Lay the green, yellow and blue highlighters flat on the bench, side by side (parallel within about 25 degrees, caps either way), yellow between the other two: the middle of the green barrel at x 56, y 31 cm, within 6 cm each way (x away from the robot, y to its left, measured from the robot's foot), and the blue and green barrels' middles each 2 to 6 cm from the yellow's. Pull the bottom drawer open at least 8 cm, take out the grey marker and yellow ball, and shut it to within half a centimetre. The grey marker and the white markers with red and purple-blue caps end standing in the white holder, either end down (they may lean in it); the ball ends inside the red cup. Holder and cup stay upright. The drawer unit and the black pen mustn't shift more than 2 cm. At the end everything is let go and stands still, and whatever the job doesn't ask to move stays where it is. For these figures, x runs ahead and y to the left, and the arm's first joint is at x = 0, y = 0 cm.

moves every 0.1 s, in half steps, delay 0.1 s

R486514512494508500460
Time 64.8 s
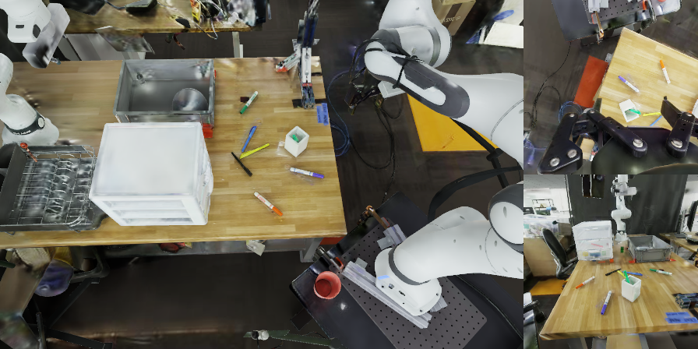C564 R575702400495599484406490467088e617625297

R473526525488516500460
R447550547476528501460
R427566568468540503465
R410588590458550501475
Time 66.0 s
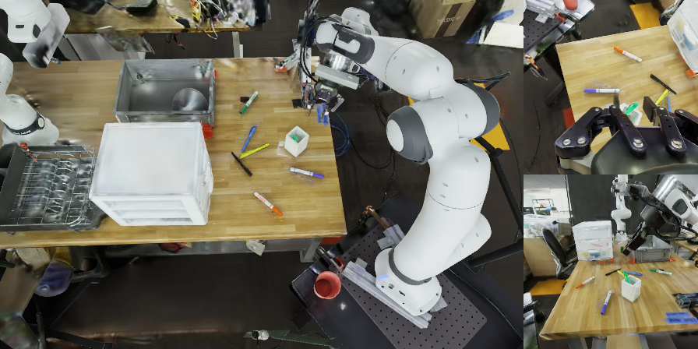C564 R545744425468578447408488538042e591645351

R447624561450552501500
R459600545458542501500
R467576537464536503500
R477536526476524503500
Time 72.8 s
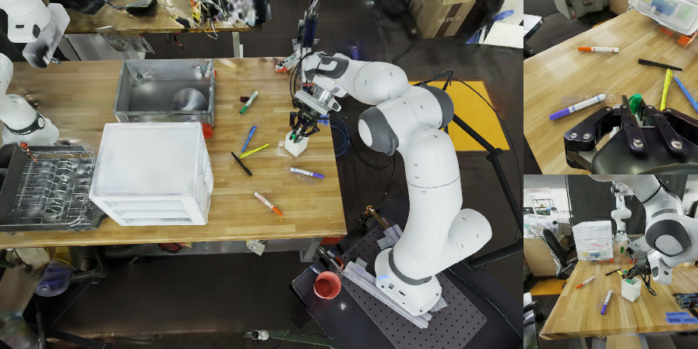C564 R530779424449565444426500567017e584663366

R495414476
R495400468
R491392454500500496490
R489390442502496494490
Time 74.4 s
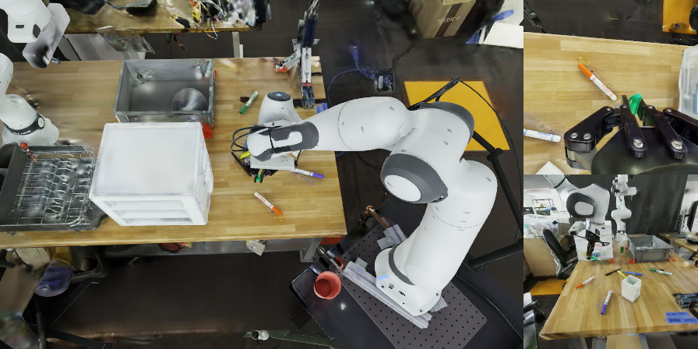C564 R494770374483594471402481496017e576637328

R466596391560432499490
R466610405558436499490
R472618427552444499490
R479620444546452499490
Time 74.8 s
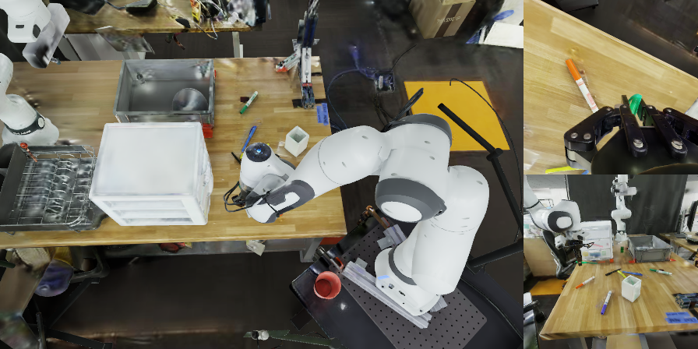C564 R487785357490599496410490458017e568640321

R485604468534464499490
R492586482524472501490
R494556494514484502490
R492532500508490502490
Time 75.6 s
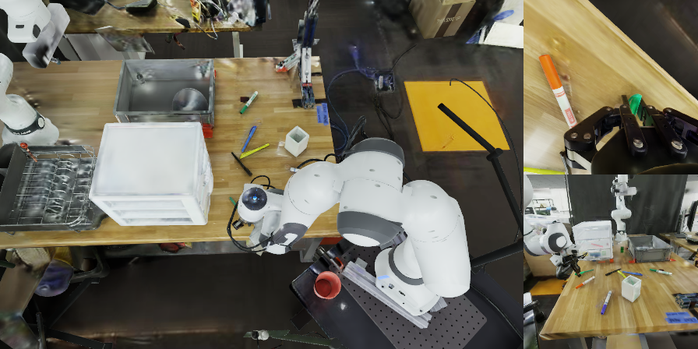C564 R485805352491599514421501439017e552651315

R496502488
R496502488
R496502488
R496502488
R498502490
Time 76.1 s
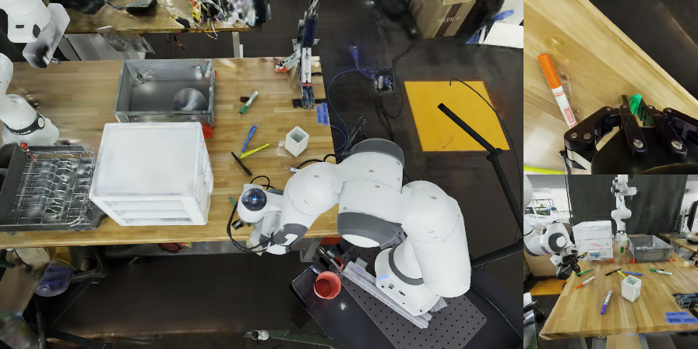C564 R485805352491599514421501439017e551651314

R498502490
R500502492
R500502492
R502502494
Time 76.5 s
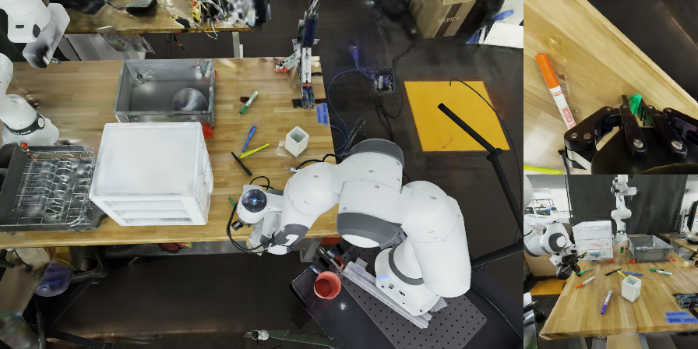C564 R484805352490598515421501439017e551651314

R502502494
R502500498
R502496502
R502496502498500500514
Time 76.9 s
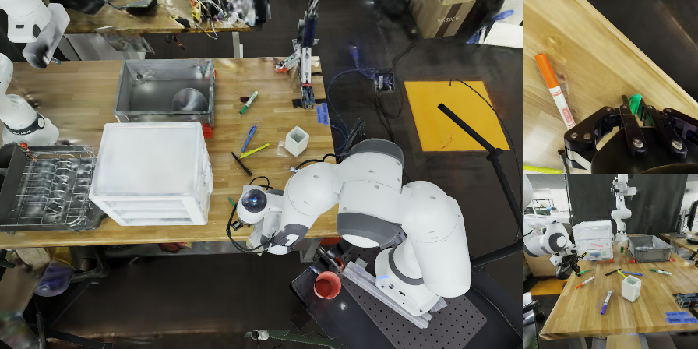C564 R484805351490598515421501439017e551651314

R502494502498500500513
R502480504498498500513
R502468506498496500506
R504448522498488498500
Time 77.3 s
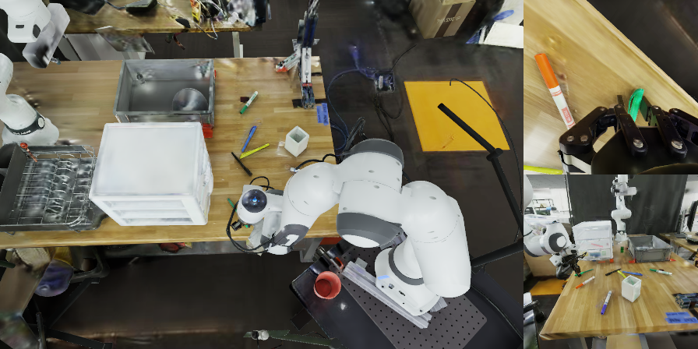C564 R484805351490598515421501439030e552651315

R505428538498478498500
R511418568496462494510
R518414594496450490510
R523424620496438488508
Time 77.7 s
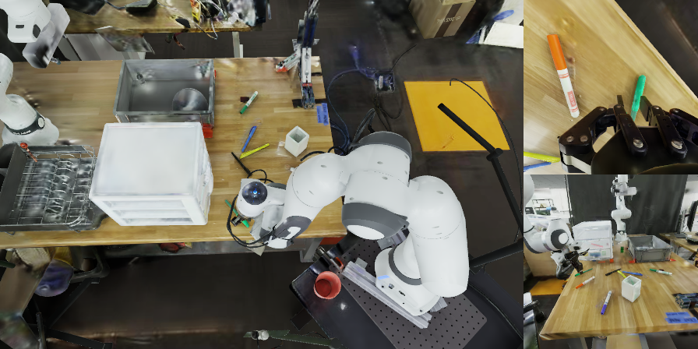C564 R483800357489598514428501431036e555649319

R523436636496430488500
R521452642496424488500
R519464646496420488500
R515472648496416488500
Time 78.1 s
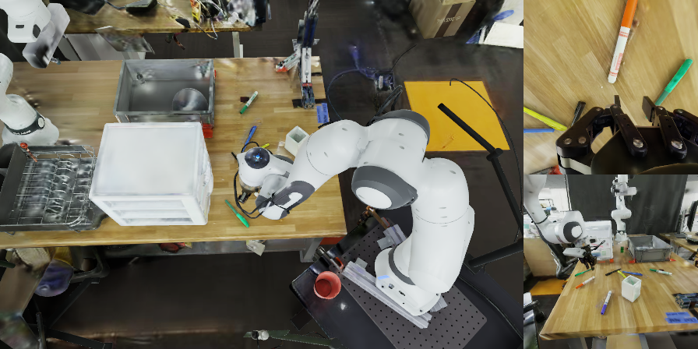C564 R487792377490599509453504412039e564647332

R509482652494414488500
R505488660494410486500
R504494668494408488500
R501498664492412488500
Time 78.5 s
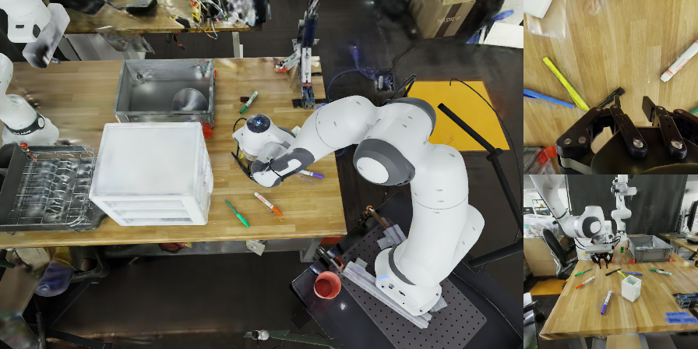C564 R491790400495600505493505400039e569651345

R499500658492416490500
R495502632492428492500
R490502610494438494500
R485498568494458498500
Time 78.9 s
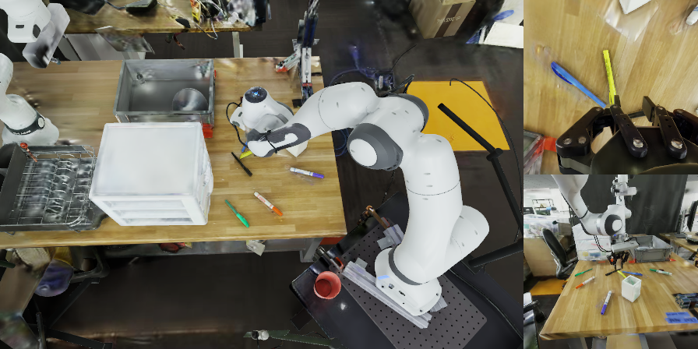C564 R494791422500600502531502405039e571660356

R483494536494474500500
R486488514494484500500
R490484506496488500500
R494480504496490500500
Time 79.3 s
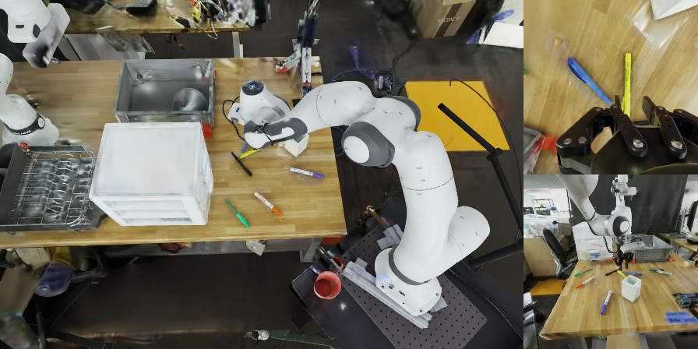C564 R492793428501600502541501409039e570666360

R498480504496492502500
R500482504496494502500
R502488504
R502494500
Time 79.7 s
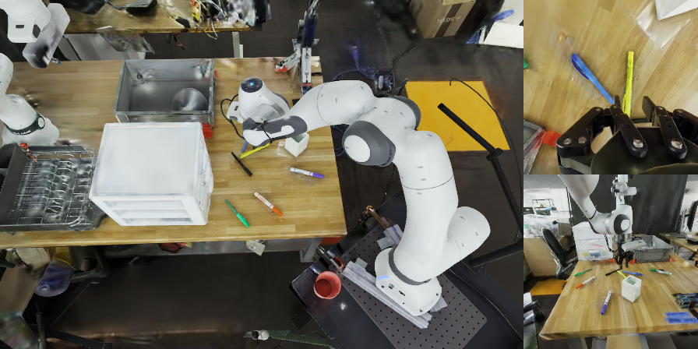C564 R492791429500600501544500410039e570666361

R500498496
R498500494
R498500494
R500500494
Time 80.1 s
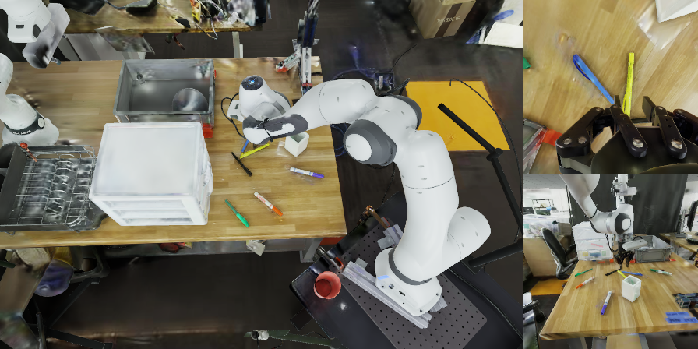C564 R492790429500600500545500411039e571666361

hold
hold
hold
hold
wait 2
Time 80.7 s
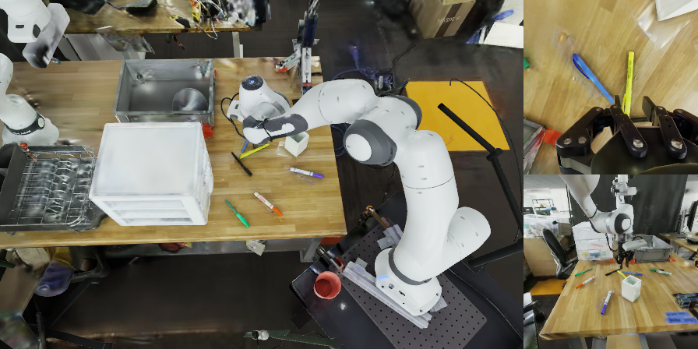C564 R492790429500600500545500410039e571666361

hold
hold
hold
hold
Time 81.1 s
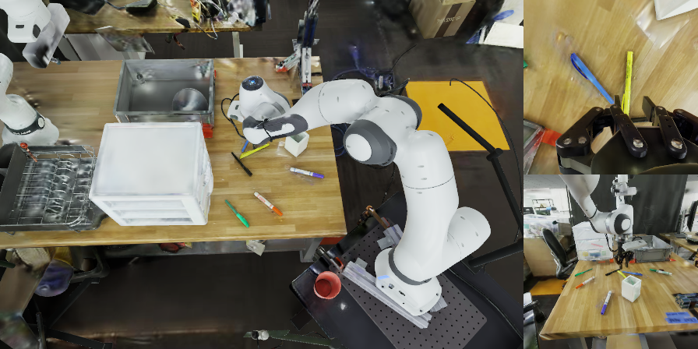C564 R492791429500600499544499410039e571666361

hold
R510512506502498500500
R518526510502496500500
R524550513
R522572518502494500500
R514578516
R504578514
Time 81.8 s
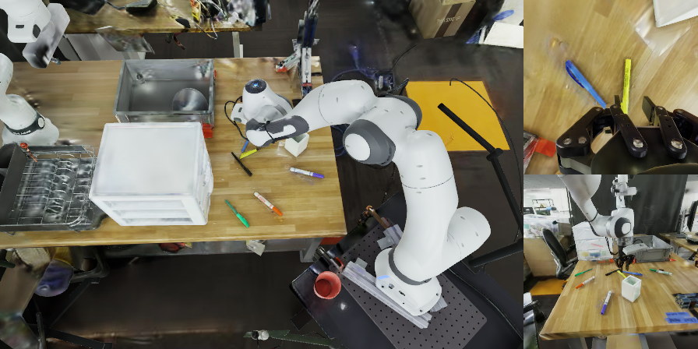C564 R496796429501600499546498411039e571667362

R496562514
R492544514
R490532518
R490526520506496502500
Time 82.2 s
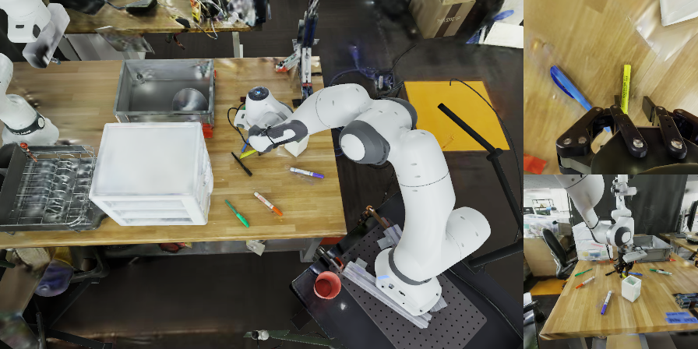C564 R497804428501600498546497411039e570671364

R490522520506496500500
R492522520506496500500
R492520518506496500500
R490516520506496500500
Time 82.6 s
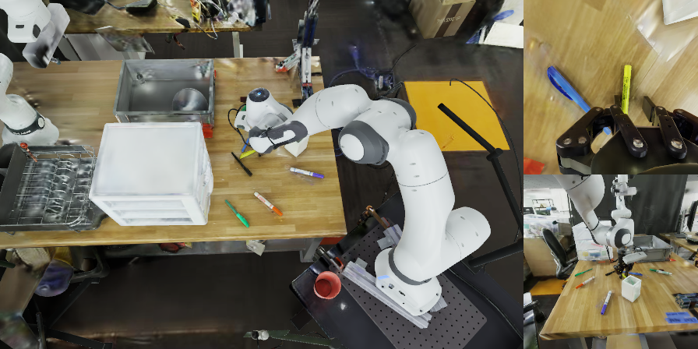C564 R497806428500600498546498411039e570672364

R490514520506496500460
R490514520506496500460
R492514518506496500463
R494514514504498500472
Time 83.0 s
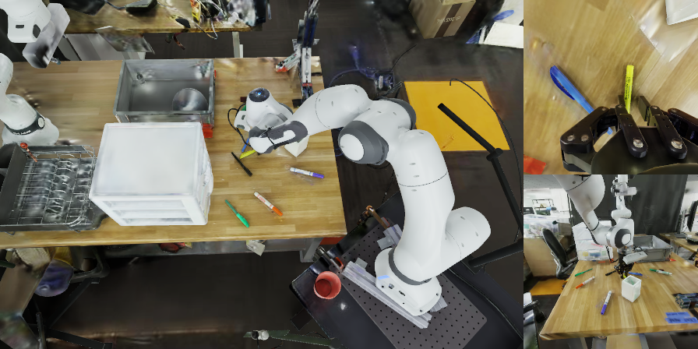C564 R497805429500600499546499411023e570672364

R496514508502500498482
R498514504500500498490
R498514504500500498490
R500514502500500498490
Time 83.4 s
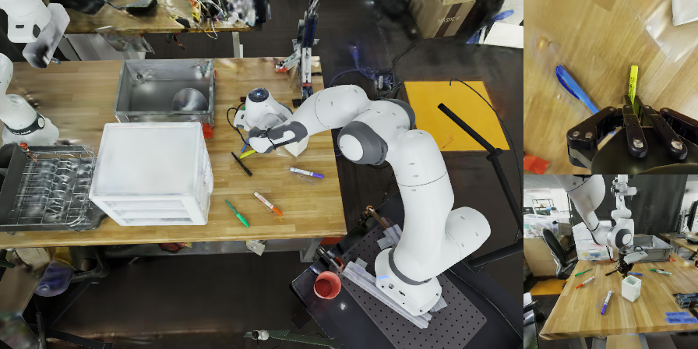C564 R496805430500600500547500412010e570673365

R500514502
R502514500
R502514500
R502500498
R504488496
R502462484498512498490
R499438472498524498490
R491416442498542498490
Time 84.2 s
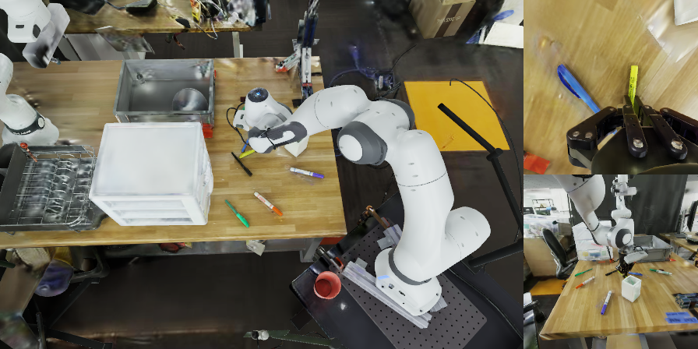C564 R495805430500600501546501411010e570673364

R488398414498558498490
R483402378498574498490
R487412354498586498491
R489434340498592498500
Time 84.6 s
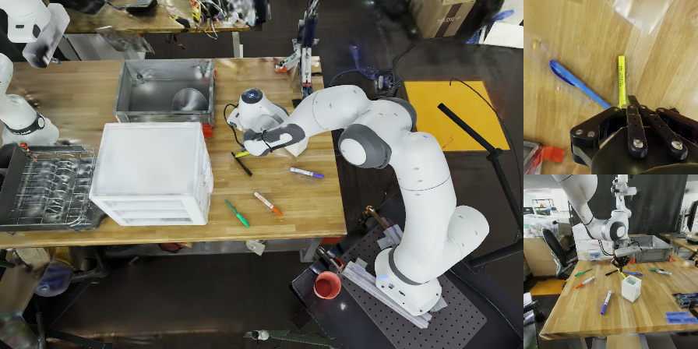C564 R490797421500600501522501402000e568666359

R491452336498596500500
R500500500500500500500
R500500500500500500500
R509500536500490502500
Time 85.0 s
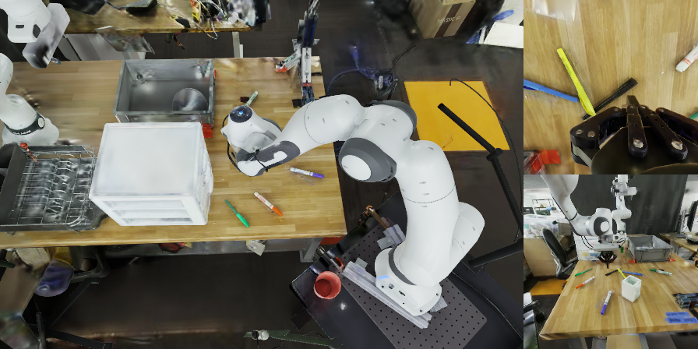C564 R484793403501600501492501400000e564659349

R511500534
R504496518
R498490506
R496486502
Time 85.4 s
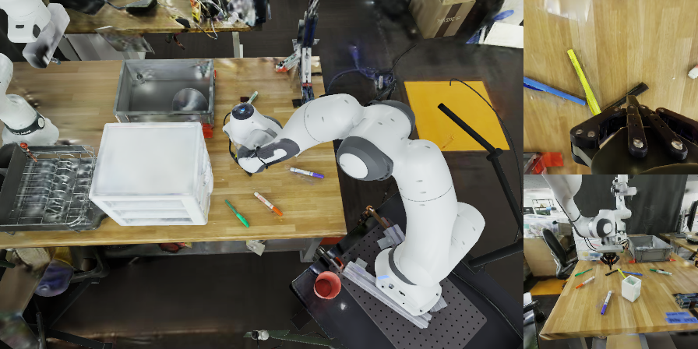C564 R486795407502600501495501400000e563660350

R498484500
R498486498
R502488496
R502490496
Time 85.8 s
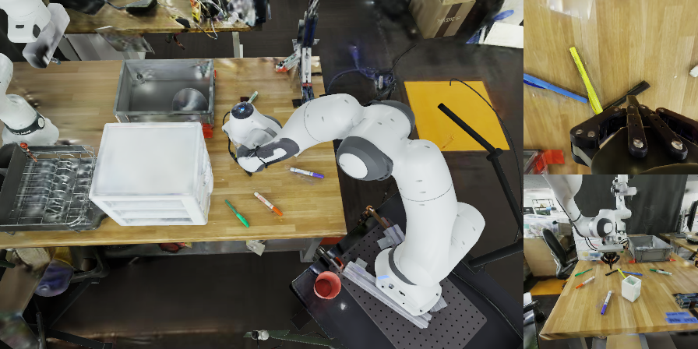C564 R485795408501600501495501400000e563661351

R504490496
R506492494
R506496494
R506498492
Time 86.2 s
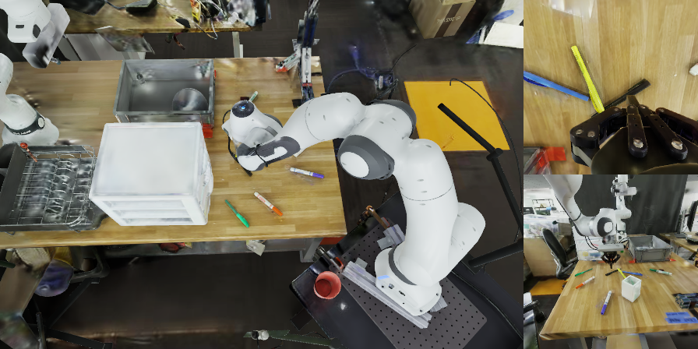C564 R485794409500600501495501400000e564660351

R506500490
R506500492
R506500494
R504500498
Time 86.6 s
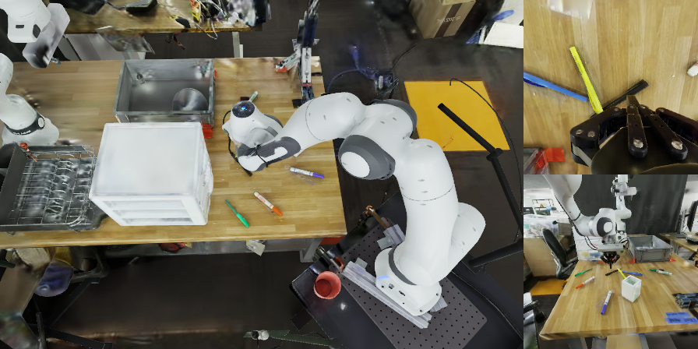C564 R485794408500600501495501400000e564660351

hold
hold
hold
hold
R504492516500492500540
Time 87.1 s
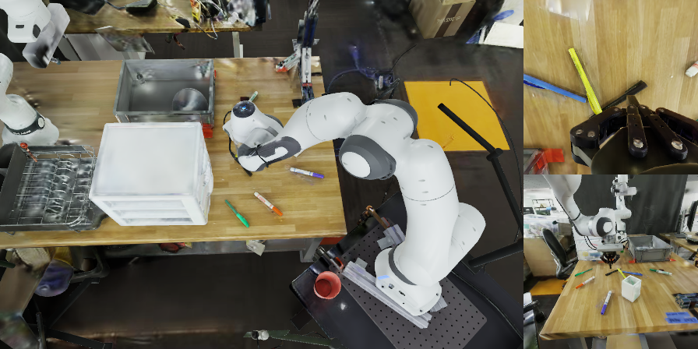C564 R485793407500600500495501400000e565659351

R509482532500484500540
R517476558498472500538
R522474580498462500529
R522478596498458502520
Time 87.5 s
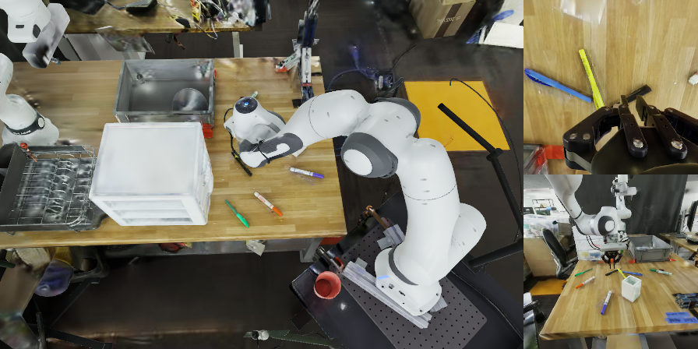C564 R488791411501600500504500400024e567659352

R522484602498454502511
R514500592498460502500
R506514582498464502500
R493522556498476502500
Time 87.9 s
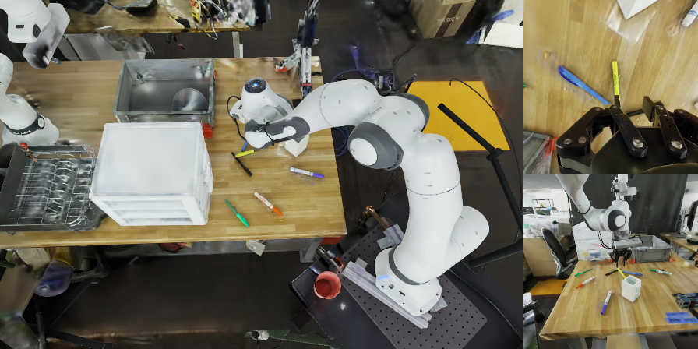C564 R494786424500600499525499403040e571660356

R485524536500486502500
R480522520500494500500
R480516514
R482514514
